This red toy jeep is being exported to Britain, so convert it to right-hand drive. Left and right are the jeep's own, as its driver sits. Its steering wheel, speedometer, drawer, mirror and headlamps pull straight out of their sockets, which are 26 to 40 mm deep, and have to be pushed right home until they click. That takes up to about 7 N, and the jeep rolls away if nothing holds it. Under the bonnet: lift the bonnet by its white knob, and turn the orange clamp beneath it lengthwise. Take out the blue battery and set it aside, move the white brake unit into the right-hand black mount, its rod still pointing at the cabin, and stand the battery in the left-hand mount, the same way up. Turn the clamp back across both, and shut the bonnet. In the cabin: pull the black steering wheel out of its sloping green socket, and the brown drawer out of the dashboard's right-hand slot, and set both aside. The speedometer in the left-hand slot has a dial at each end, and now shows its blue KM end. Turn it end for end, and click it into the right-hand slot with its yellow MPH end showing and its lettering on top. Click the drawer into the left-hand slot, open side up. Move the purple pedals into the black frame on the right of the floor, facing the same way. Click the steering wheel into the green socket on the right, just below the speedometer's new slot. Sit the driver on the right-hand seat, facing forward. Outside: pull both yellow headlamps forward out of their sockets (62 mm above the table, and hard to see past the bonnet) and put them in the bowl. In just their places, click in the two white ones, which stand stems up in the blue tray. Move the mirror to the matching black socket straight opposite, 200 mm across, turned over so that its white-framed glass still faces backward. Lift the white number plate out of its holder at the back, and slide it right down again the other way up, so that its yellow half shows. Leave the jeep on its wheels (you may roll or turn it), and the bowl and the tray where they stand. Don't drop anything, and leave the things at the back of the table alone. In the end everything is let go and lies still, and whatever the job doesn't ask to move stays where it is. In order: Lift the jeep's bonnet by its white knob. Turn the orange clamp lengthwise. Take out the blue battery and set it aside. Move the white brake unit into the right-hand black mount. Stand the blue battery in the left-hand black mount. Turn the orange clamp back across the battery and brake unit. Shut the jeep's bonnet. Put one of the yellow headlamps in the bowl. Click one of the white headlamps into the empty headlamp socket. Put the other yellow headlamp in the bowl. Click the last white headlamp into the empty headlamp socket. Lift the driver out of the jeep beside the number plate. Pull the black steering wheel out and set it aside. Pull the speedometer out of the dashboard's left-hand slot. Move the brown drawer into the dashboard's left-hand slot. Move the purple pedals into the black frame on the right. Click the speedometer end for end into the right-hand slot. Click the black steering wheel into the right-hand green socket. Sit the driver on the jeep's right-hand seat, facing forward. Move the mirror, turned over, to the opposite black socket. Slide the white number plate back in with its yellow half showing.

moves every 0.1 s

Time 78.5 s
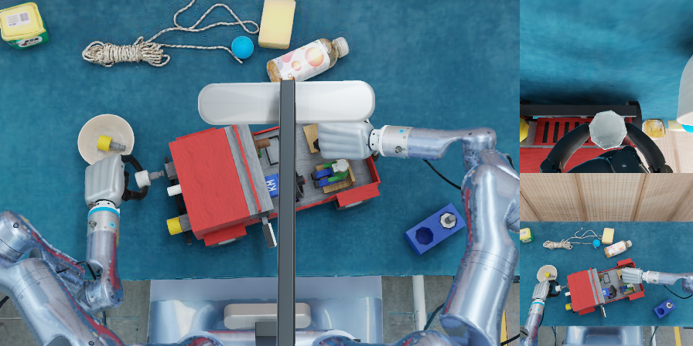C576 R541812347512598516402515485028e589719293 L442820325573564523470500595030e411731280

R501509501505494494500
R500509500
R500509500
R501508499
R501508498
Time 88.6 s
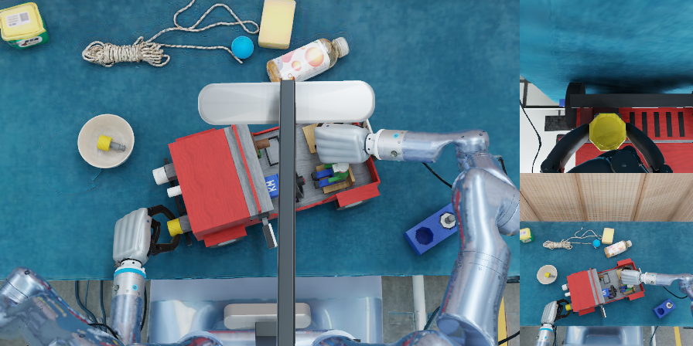C576 R541818348515596522404520481006e587724293 L460821300585546527470500595029e411751262

R501502499 L495500500
R501501499 L492500499
R501502499 L490500498500499501490
R502502499 L489500499
R502502499 L489500499
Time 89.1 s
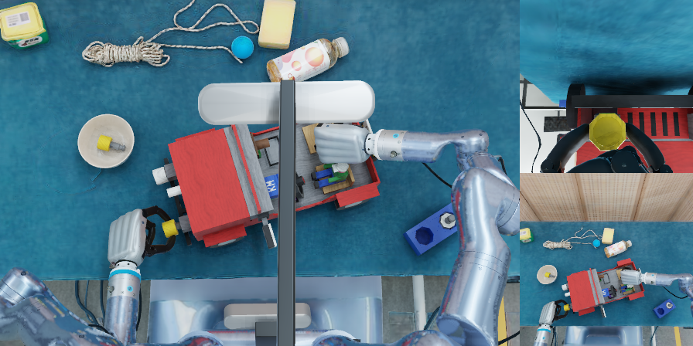C576 R541818348515596522404519481006e587724293 L457821299584547527470500595029e409750262

R502502499 L489500499
R502502499 L484499496
R502502499 L479498494500500500490
R502502499499500499522 L478494508498504503490
R502502499499500499522 L482491524495508507490
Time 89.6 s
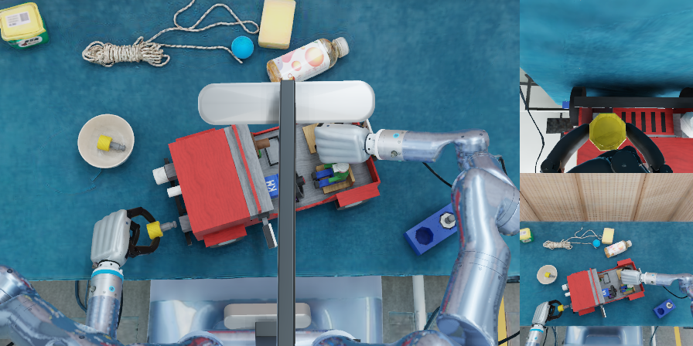C576 R541818348516597521404520482012e587724293 L449820300584550523473502596029e405743264

R501501499500500499513 L488491523496506505490
R500500500501499499505 L488489522497505504490e493465518
L486487524495507505490e494456520
L483481531496508506490
L489488519498505504490
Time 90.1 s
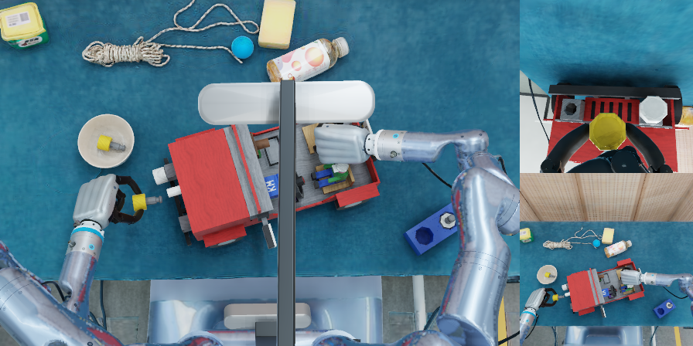C576 R541818348516596521404520482018e587723293 L442814312581558510483506598029e403722275

R502490499499501500500 L488489518498506504490
R503480499498503501500 L486488522496508504490
R504471503499505502500 L480482531497510506490
R502478506500504501500 L487489518498506505490
R507482501499506502500 L486492519498507505490
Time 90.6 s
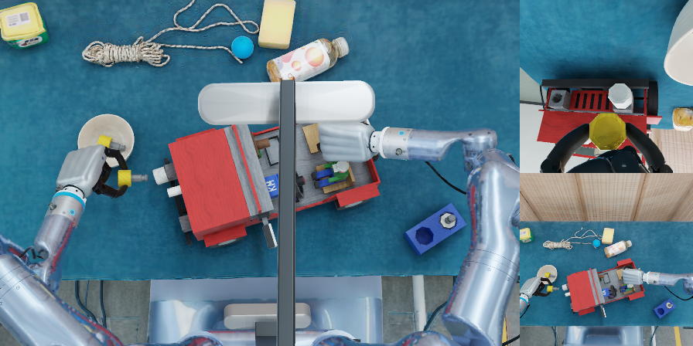C576 R543811346516597516403518486018e590714293 L436808323578562497494511599029e405706280

R512482495497510504500 L484493522496510505490
R516480496496511505500 L478489530498512508490
R522482493496512505500 L478496527498512508490
R527484488496513505500 L478503526497513508490
R527488488496512504500 L480505522498512508490
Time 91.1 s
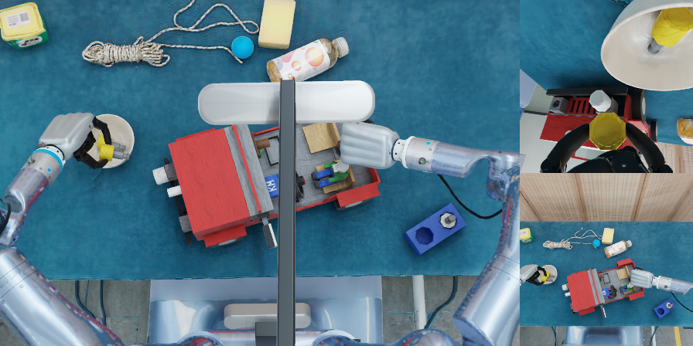C576 R551804340511599506401511501018e598706288 L427806335571568482510516598029e408699282

R527490489496511504507 L484513518498512508490
R529492486496510504507 L485520515498511508490
R532494484496511504505 L485524515499512508490
R519495492498507503500 L492515508499508505490
R520497492498507503507 L497507501499504503490
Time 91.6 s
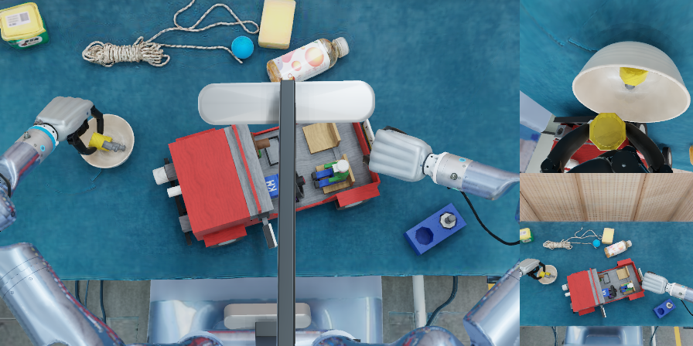C576 R565802332505600496402506518022e606702281 L419813343558575469525520595029e411707286

R525498487497509504507 L499502499
R533500483496511503505
R520498491498507502500
R520500492499507503507
R525502487497508504507
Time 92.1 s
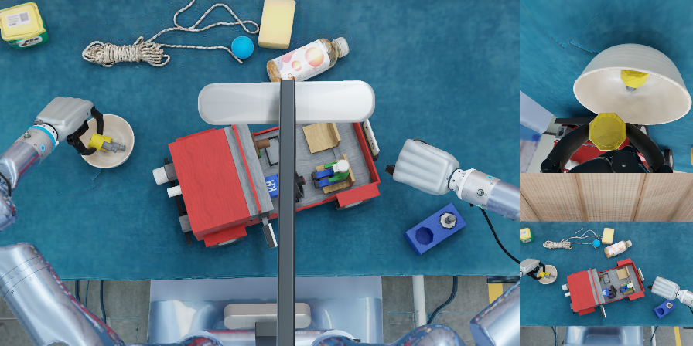C576 R577804325499599489405503531028e611703275 L419813343558575468525521595029e411708286

R532505483496510503505
R518502491498506502500
R519504492498507503507
R524507489497510504507
R530512483496512504505
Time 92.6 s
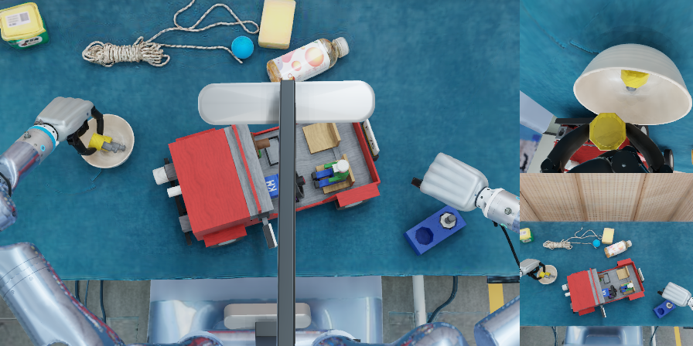C576 R590808317492598482411501545032e616707270 L419813343558575468525521594029e412708286

R527515485496512504500
R524517488496511504500
R518515491496510504500
R512509496498506502500
R508509499499505502500
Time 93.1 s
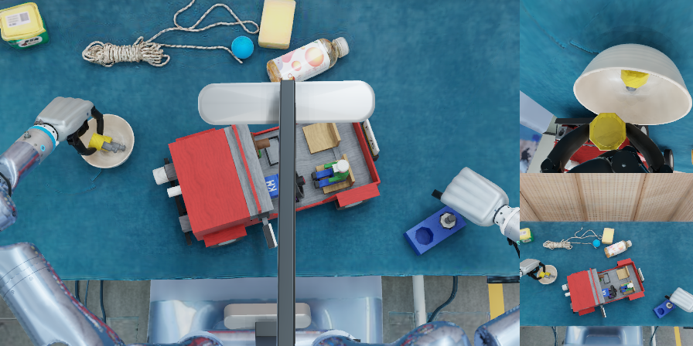C576 R599815311484596477419500558032e618715265 L419813343558575468525521594029e412708286

R505510500499506502500
R504510500499506502500
R504507502499505502500
R504506502499504501500
R504505502500503501500
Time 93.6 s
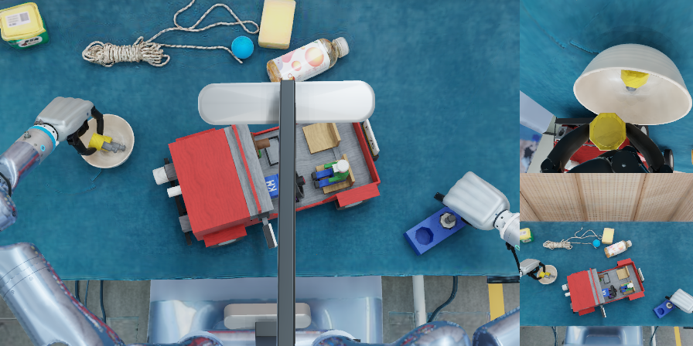C576 R601821310479594475424500565032e619720263 L419813343558575468525521594029e412708286

R504504502500503501500
R503504503500503501500
R503504503500503501500
R502501503
R501499504
